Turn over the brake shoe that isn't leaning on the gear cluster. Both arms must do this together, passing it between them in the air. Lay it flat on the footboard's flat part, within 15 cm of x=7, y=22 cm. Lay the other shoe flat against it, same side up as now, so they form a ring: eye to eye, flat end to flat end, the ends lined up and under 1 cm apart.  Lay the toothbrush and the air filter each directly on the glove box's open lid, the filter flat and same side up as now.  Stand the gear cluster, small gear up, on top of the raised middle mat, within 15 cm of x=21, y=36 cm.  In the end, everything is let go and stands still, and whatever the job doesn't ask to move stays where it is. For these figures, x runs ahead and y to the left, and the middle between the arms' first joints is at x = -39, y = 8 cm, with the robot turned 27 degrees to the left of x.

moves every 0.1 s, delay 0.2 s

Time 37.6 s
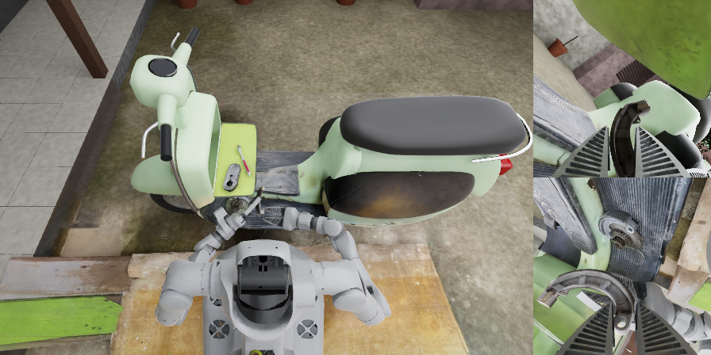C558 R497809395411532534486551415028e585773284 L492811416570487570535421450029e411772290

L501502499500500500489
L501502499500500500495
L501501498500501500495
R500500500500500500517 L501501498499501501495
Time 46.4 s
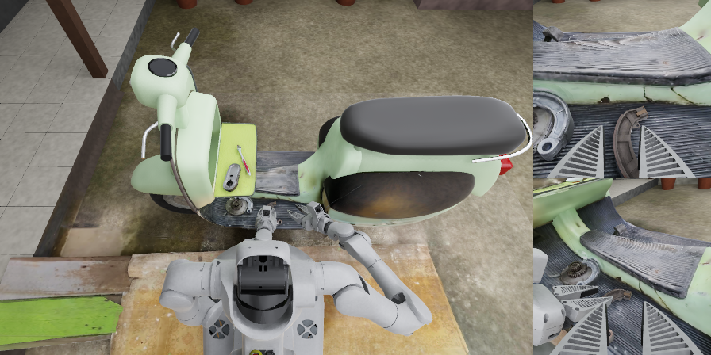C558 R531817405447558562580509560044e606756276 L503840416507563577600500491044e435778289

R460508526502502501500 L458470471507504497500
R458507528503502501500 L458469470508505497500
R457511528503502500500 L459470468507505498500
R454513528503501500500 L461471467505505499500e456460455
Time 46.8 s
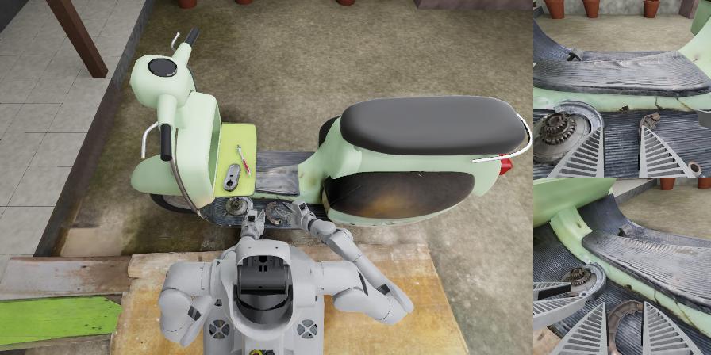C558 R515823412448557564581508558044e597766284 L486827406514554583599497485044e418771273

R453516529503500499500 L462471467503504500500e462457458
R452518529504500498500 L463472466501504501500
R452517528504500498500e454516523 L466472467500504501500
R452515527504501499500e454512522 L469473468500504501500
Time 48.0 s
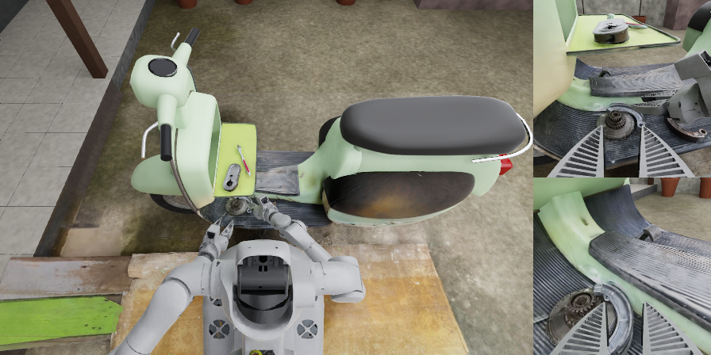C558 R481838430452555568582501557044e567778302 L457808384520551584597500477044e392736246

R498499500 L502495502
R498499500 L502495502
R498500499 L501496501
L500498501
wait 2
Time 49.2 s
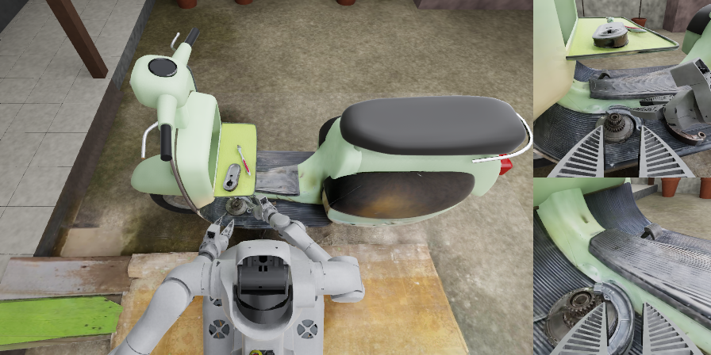C558 R479842431451554568582501558044e566778303 L457806385521550584597499477044e392736246

R495514507
R497509505
R498505503
R499502502
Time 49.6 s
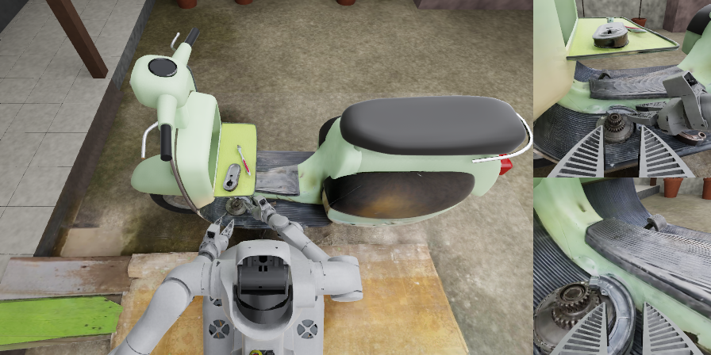C558 R478849433451554568581500558044e563778305 L457806385521550584597499477044e392736246

R499500501
R499500501500500500460
R499500500500500500460
R499500500500500500473
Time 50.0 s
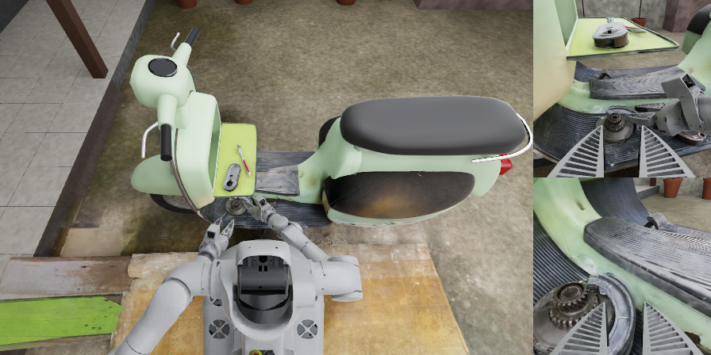C558 R478849434451554568581500558028e563778306 L457806385521550584597499477044e392736246

R499500500500500500473
R500500500500500500473
R501495499
R503490498
R507482494
R511477491
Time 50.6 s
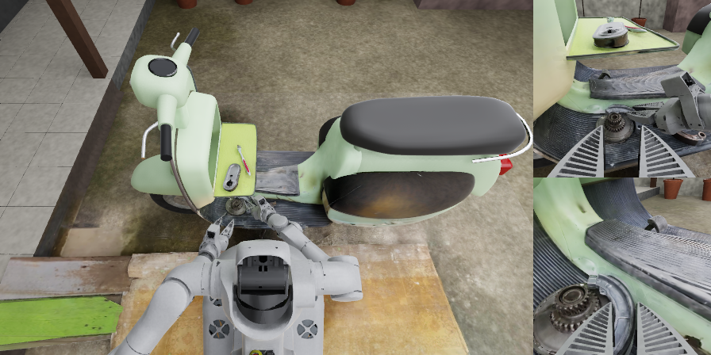C558 R477846434450553569581500559028e564778305 L457806385521550584597499477044e392736246

R510479489
R508485489
R506494493
R504500497
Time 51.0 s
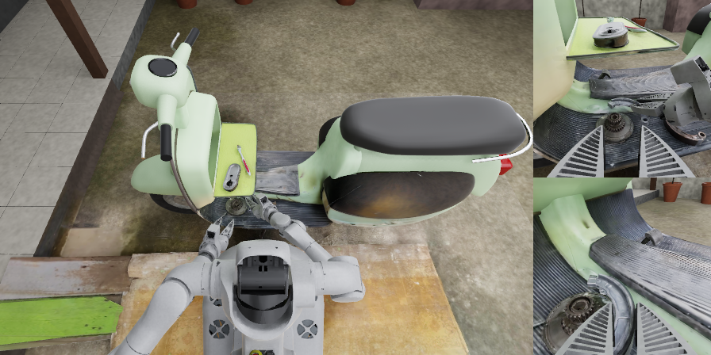C558 R480837431450553569581500559028e568778303 L457806385521550584597499477044e392736246

R503502498
R502502499
R502502499
R503502499
R503502499
R502502499
R502502499
R502502499
R502502499
R502502499
R502501500
hold
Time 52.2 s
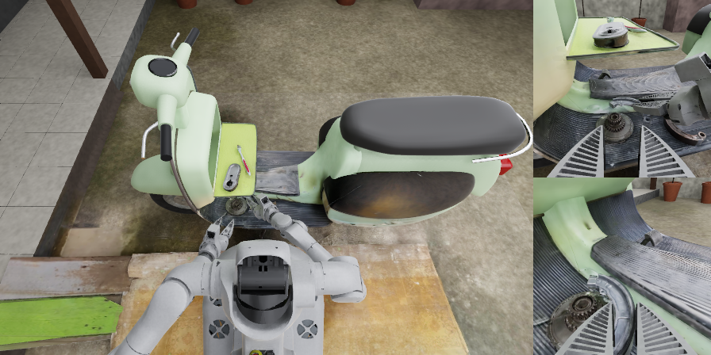C558 R481837430450553569581500558028e569778302 L457806385521550584597499477044e392736246

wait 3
R508500496500501500490
R516500493500503500490
R532502486498506499490
R544503480497508499490
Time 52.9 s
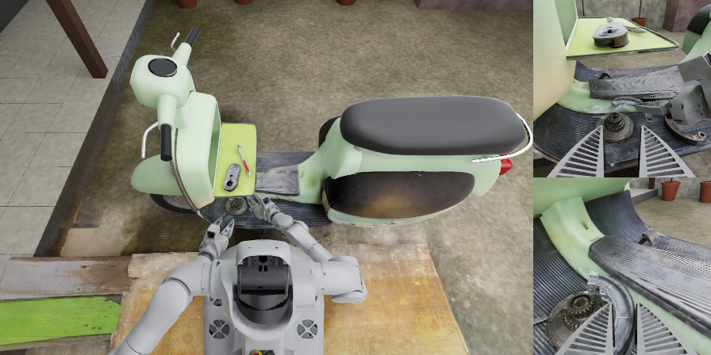C558 R484837429452553570582500557028e571778299 L457806385521550584597499477044e392736246

R552505476497510498490
R554507475497512498490
R555509479498514498490
R556512483498515498490
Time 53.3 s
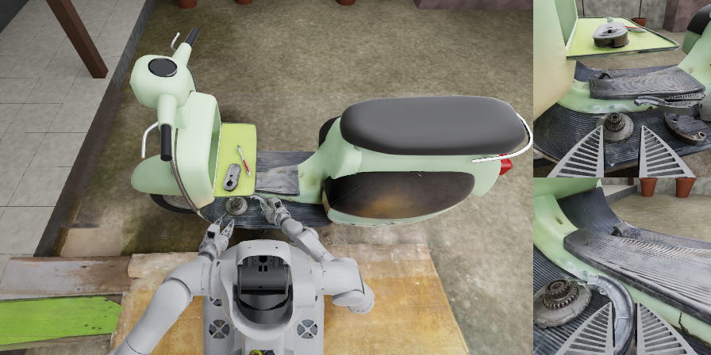C558 R505836423464556575590500543028e576776288 L457806385521550584597499477044e392736246

R555511489499517499490e489497467
R554509493501518499490e483498470
R540508493501515499490
R531507495500511499490
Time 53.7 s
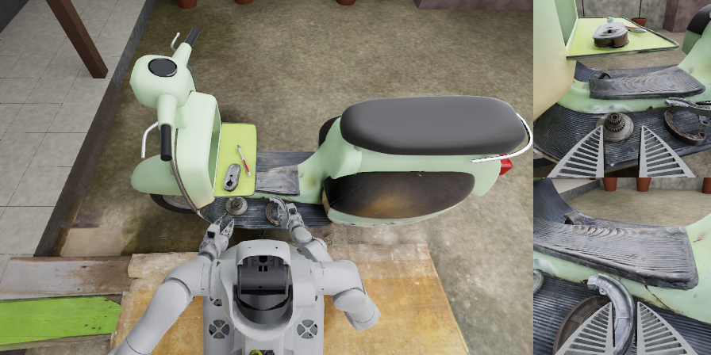C558 R529840420485557580598497520027e575775276 L457806385521550584597499477044e392736246

R516502499500506500490
R505500500
hold
hold
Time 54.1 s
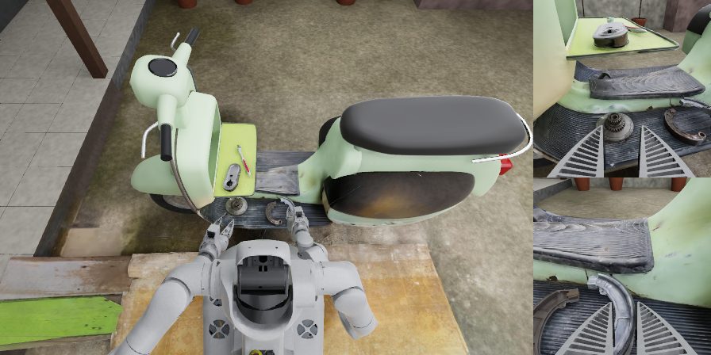C558 R537842418493558581599497511027e572774272 L457806385521550584597499477044e392736246

R500498501
R500498501
hold
R500498501
R500498502
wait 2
R499502501
R499505502501499500490
R496511502
R493514502501498501490
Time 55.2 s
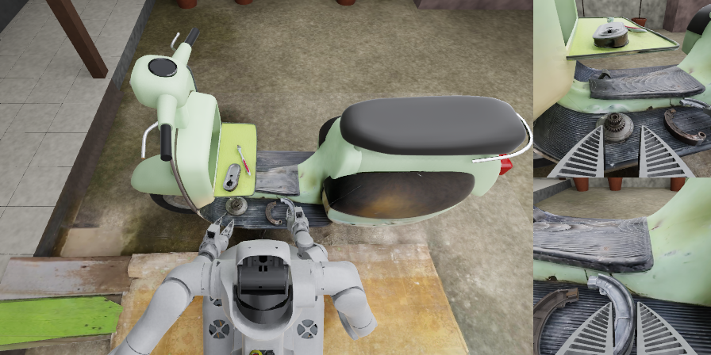C558 R538843418493558581599497510027e572774272 L457806385521550584597499477044e392736246

R492513503
R492510503
R490505501
R490502501
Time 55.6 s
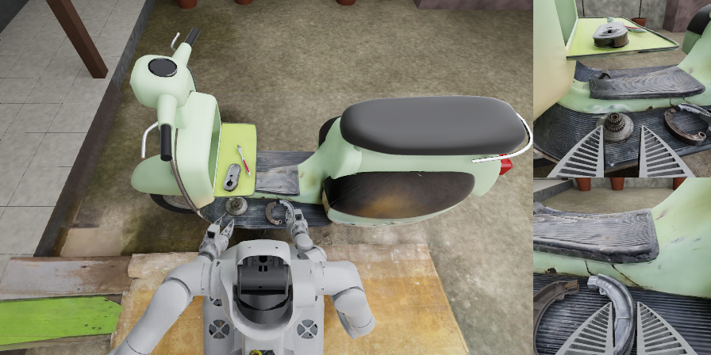C558 R536849418492557581599498512027e571775272 L457806385521550584597499477044e392736246

R492500501
R494499501
R496499501
R497500501
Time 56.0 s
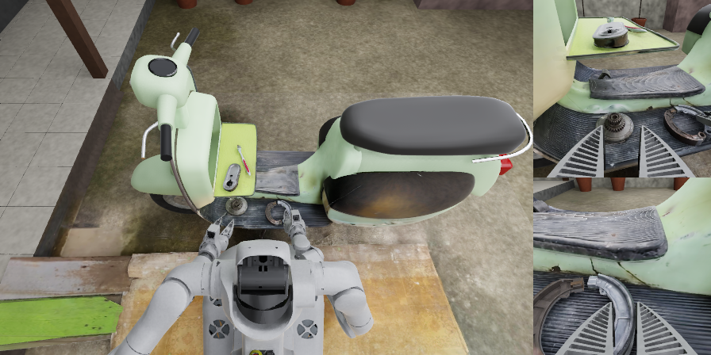C558 R533849418492557582599498512027e570775273 L457806385521550584597499477044e392736246

R498500501
R497499500
R497499500
R497500500
R497500500
R498500500
R498499501
R498499501
R498500500
R498500500
R498499501
R498499501501499500514
R498499500501499500514
R498499500500499500514
R498500499
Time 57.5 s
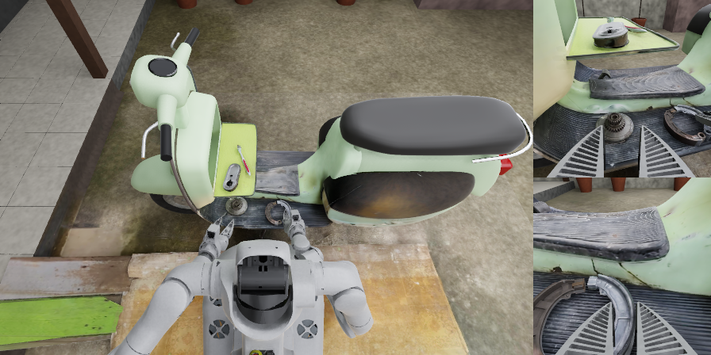C558 R533849419491556582599498512037e570775273 L457806385521550584597499477044e392736246

R498493497
R499487495
R495481493500497500500
R490479493500495500500
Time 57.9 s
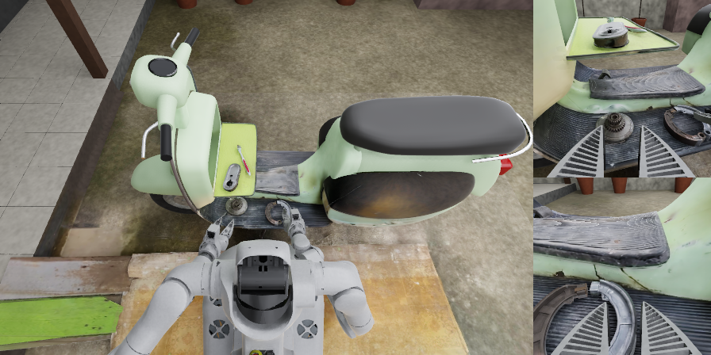C558 R533845419491556582599499512040e571775272 L457806385521550584597499477044e392736246

R477486498501489501508
R465494502502485502508
R459497507503482502510
R457497511504481503506
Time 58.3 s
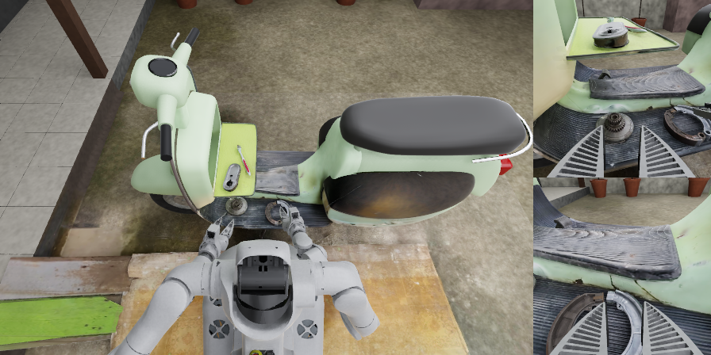C558 R524839417478554581597500526047e575774273 L457806385521550584597499477044e392736246

R459497513505481503509
R459497513505481503507
R460496512504481502500
R460496511504480501500
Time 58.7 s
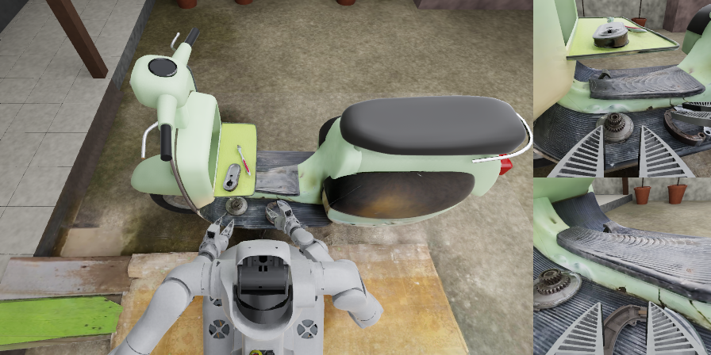C558 R505839420454549574586504551058e580774283 L457806385521550584597499477044e392736246

R461496509505480501500e496504534
R462496509504481501500e492503535
R459496507503481501500
R460495508504481501500
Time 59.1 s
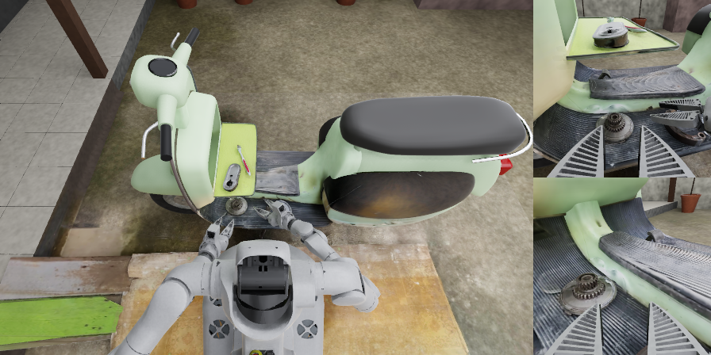C558 R489839421433544559568504574059e579775296 L457806385521550584597499477044e392736246

R463495509504482501500
R464495509504482501500
R473494508504487501500
R482494508503492500500
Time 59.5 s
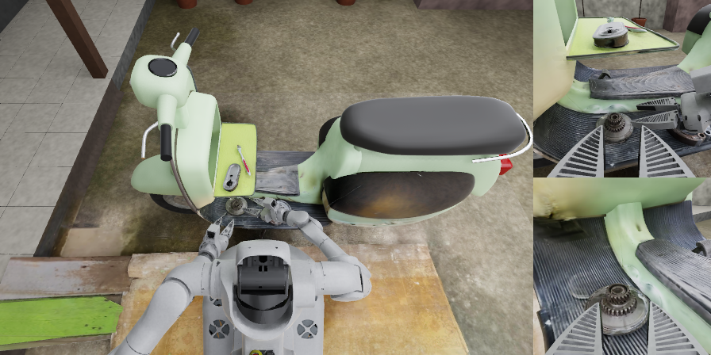C558 R473839422418541541545502589059e574775310 L457806385521550584597499477044e392736246

R490498503501495500500
R496498502
hold
R498500498
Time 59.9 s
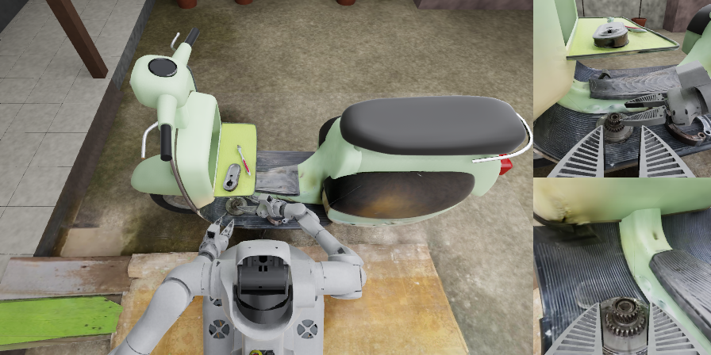C558 R469838424416540536539500592059e570775318 L457806385521550584597499477044e392736246

R498500498
R498500498
R498500498
R498501498
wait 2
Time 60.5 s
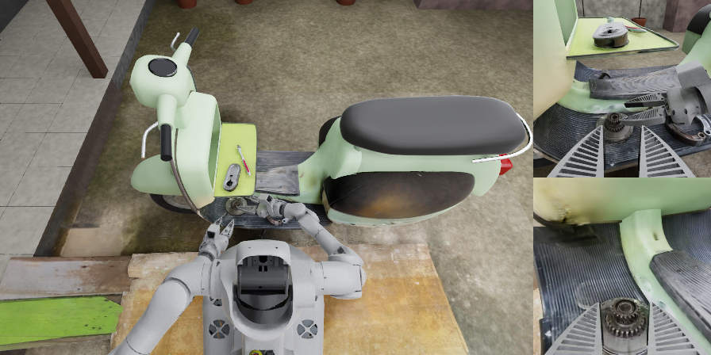C558 R468838424415540536539500592059e570774318 L457806385521550584597499477044e392736246

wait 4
R497503501
R494506503
R488511506
R484514508
R484511508501501500495
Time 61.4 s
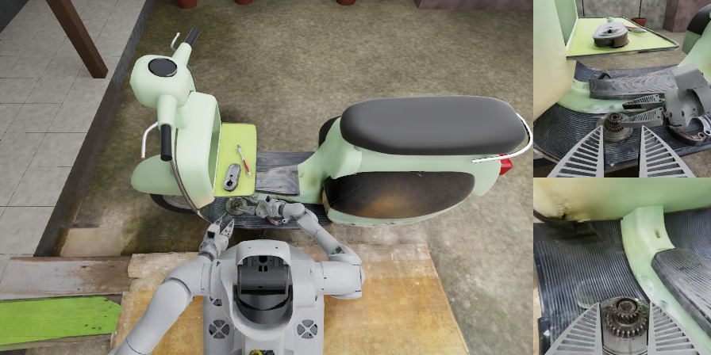C558 R466841424415540535538500592059e567774320 L457806385521550584597499477044e392736246

R487508508501501500495
R491506505
R494503504
R497501503
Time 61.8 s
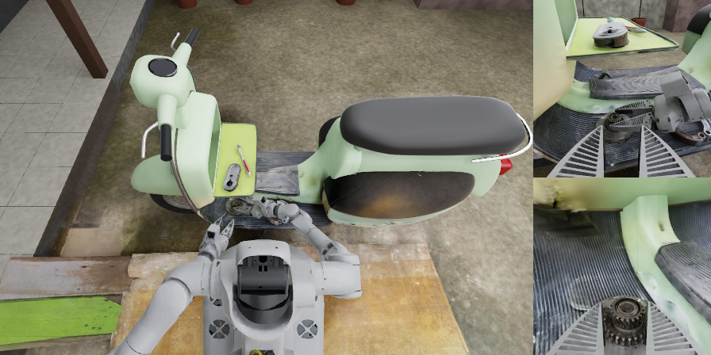C558 R461845426416540536539500592054e560774323 L457806385521550584597499477044e392736246

R499500502
R500500501500500500460
R500500501500500500460
R500501500500500500460
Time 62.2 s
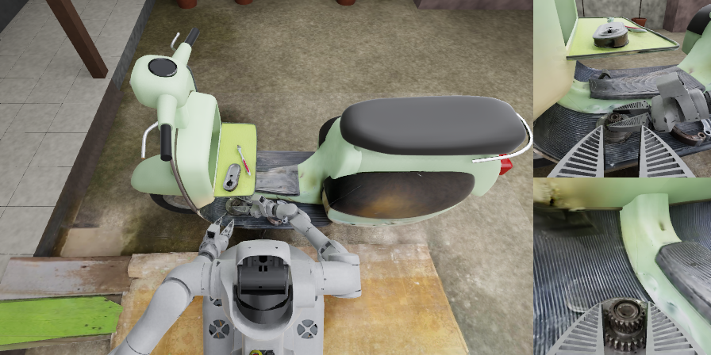C558 R460845427416540536539499592042e559774324 L457806385521550584597499477044e392736246

R500501500500500500460
R500501500500500500460
R501496498
R503492497
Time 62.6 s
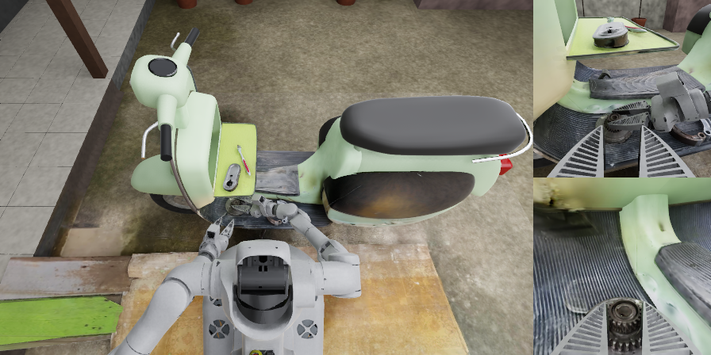C558 R460845427415540536539499592042e559774324 L457806385521550584597499477044e392736246

R505483495
R507476495
R506478496
R505486496
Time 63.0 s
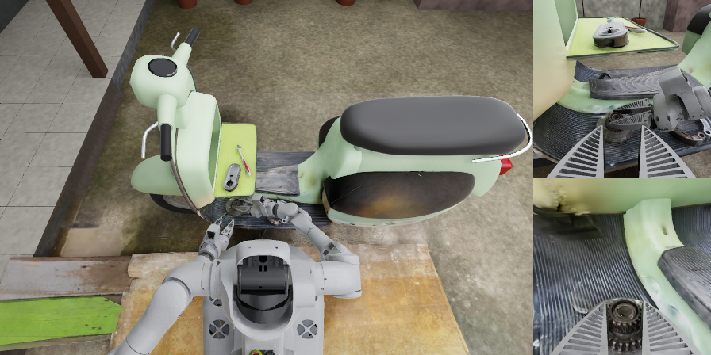C558 R461840425416540535538499593042e563774322 L457806385521550584597499477044e392736246

R503492499
R502494502
R501496503
R501495503
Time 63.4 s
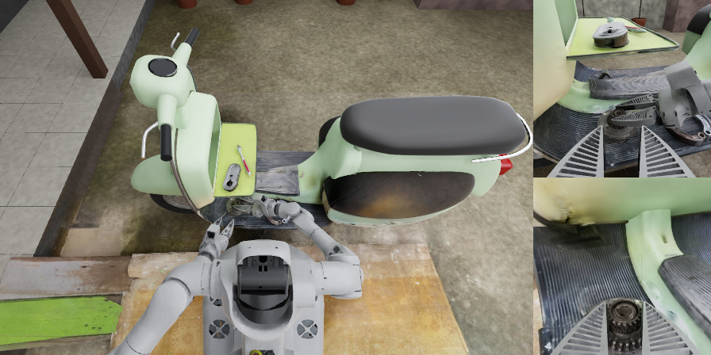C558 R462838423416541535538499593042e567775319 L457806385521550584597499477044e392736246

R500495503
R500496503
R500496503
R500495503
R500495503
R500495503
R500495503
R500495503
R500495503
R499496502
R499497501
R500498501
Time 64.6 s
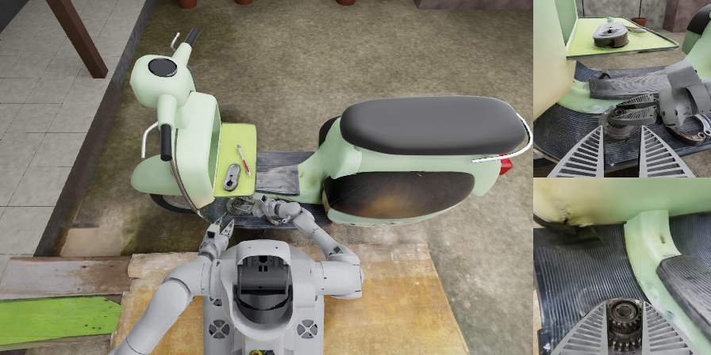C558 R463837424416540535538499592042e568775319 L457806385521550584597499477044e392736246

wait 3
R505492500500501501490
R509486499501502502490
R519475497502504505490
R527467494503505507490
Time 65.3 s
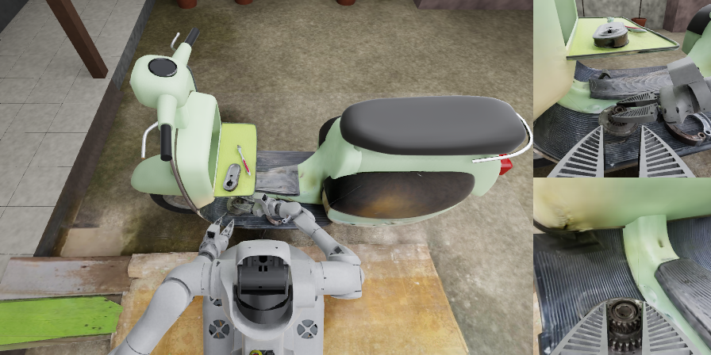C558 R464833424415538537540499592042e570775317 L457806385521550584597499477044e392736246

R531466497503505507490
R529467500503505506490
R523480518502506502490
R517492532500507499490
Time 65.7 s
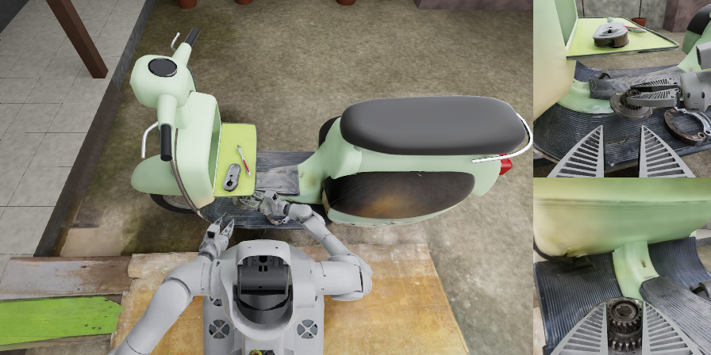C558 R476819425415528545547500588042e577775311 L457806385521550584597499477044e392736246

R514501547497508496490
R513502557497508495490
R511503559497507495490e475496538
R508504557497507495490e473493538
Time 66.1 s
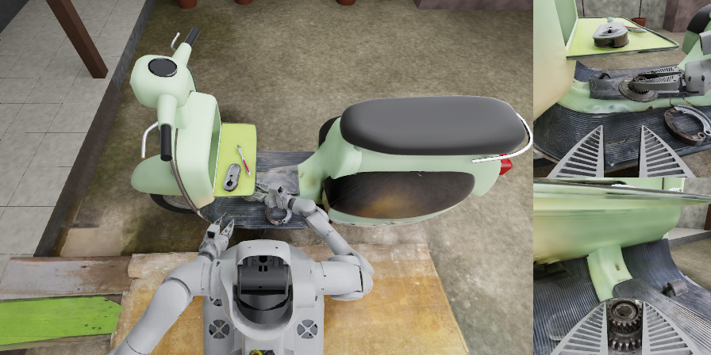C558 R483819441422533553557501582042e575774316 L457806385521550584597499477044e392736246

R504506545498506496490
R503510535499504496490
R501513518
R499508509
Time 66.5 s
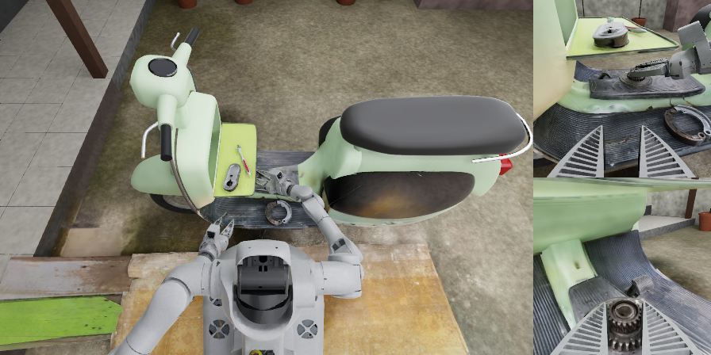C558 R486825459429540558564501577042e568772327 L457806385521550584597499477044e392736246

R497503503
R497501501
R497499501
R497499500
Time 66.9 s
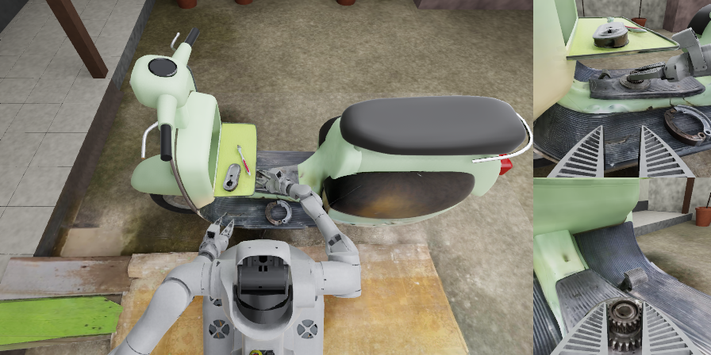C558 R486828461430541559564500577042e565771330 L457806385521550584597499477044e392736246

R497498500
R498498500
R498499500
R498499500
R498498500
R498498500
R498499500
R498499500
R498499500
R498498500
R498498500
R498498500501499500515
R498499500501499500515
R498498500501500499514
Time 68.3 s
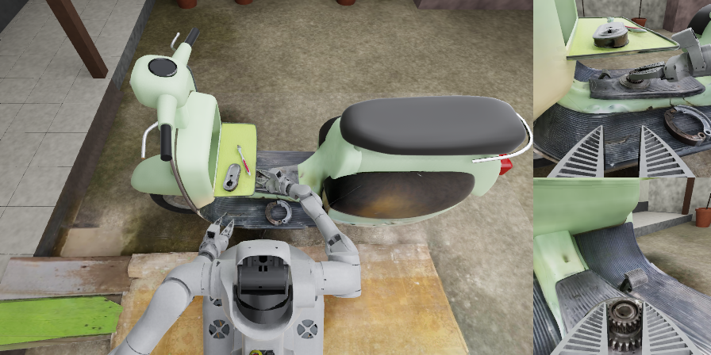C558 R486828461430540558564500577042e565771330 L457806385521550584597499477044e392736246

R501502499
R506502494
R511502491
R518494486
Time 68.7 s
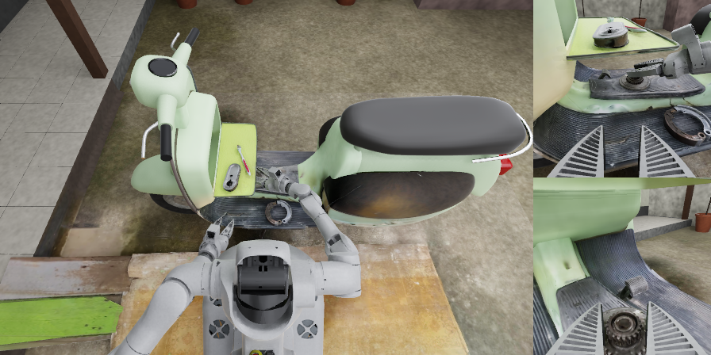C558 R485824461429539559564499577055e566771329 L457806385521550584597499477044e392736246

R524488480
R528485476498499499500
R529486474
R523492478
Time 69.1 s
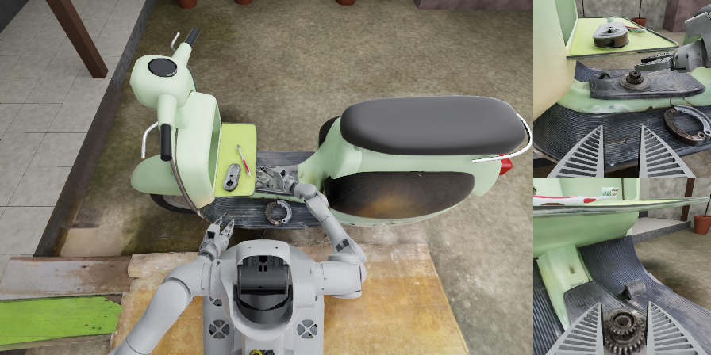C558 R493815456429538559564499577055e574771324 L457806385521550584597499477044e392736246

R516499482
R509505490
R505508495
R502508496
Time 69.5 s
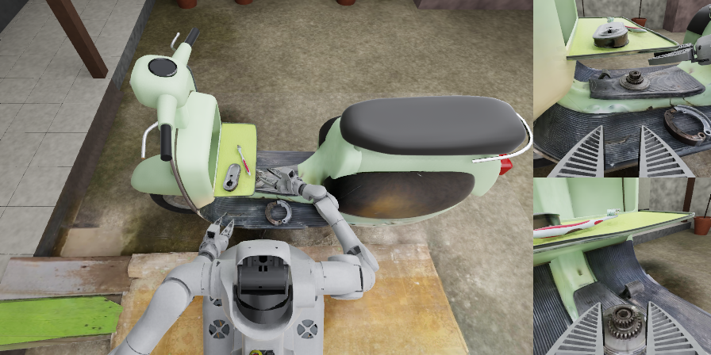C558 R499809451429538559563499577055e581771319 L457806385521550584597499477044e392736246

R502508497
R502508497
R503508497
R503508498
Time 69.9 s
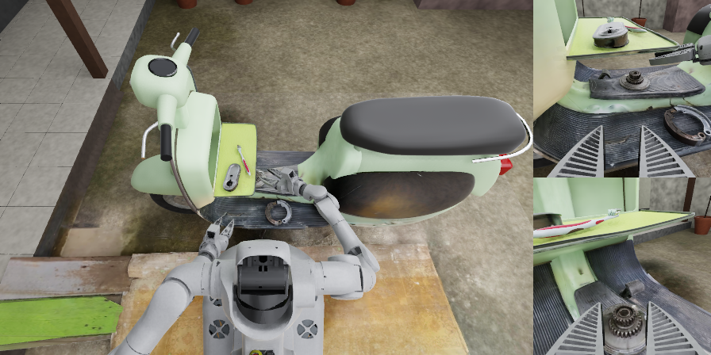C558 R499809450428538558563499578055e582771318 L457806385521550584597499477044e392736246

R503508498
R503508498
R502508498
R502508498
R502506498
R502506498
R502506498
R501506498
R501506498
R501505498
R501505498
R501504499
R501503499
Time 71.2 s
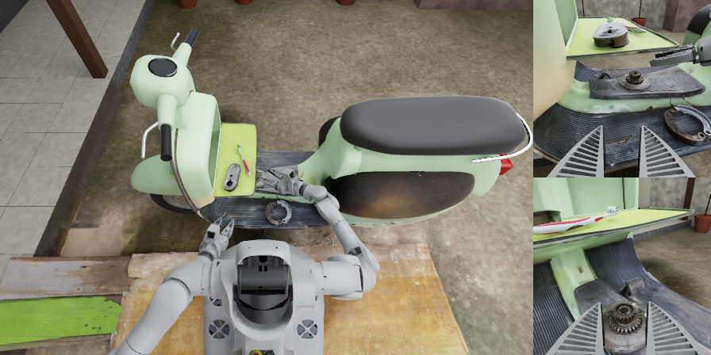C558 R499810450429539558563500577055e582771318 L457806385521550584597499477044e392736246

R500502499
hold
hold
hold
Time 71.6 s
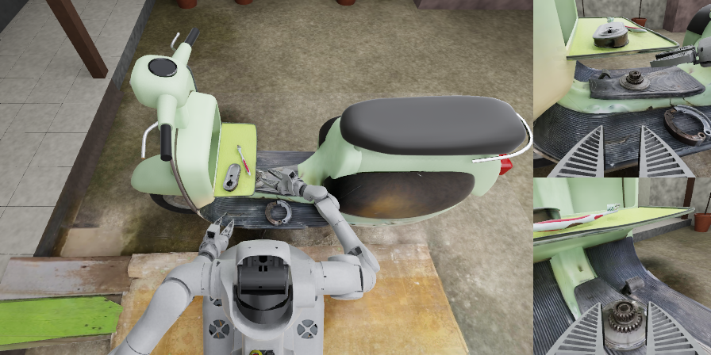C558 R500811450429539558563500577055e582771318 L457806385521550584597499477044e392736246

hold
hold
hold
hold
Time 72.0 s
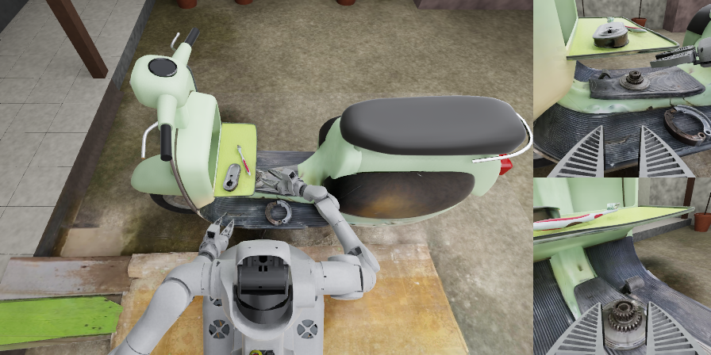C558 R500811450429540558563500577055e582771318 L457806385521550584597499477044e392736246

hold
hold
hold
hold
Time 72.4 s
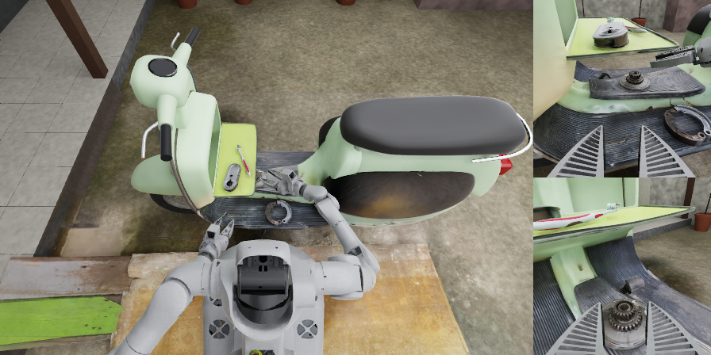C558 R500811450429540558563500577055e582771318 L457806385521550584597499477044e392736246

hold
hold
hold
hold
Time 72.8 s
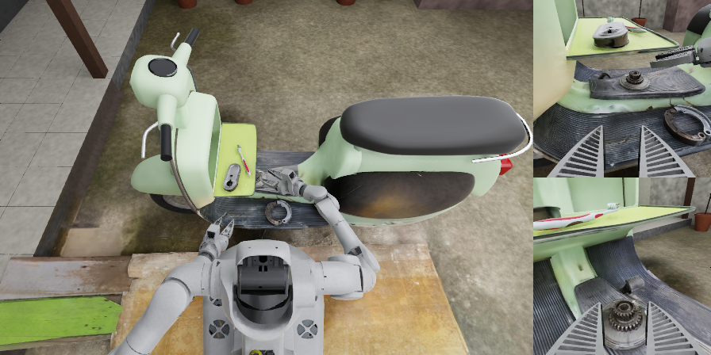C558 R500811450429540558563500577055e582771318 L457806385521550584597499477044e392736246

done
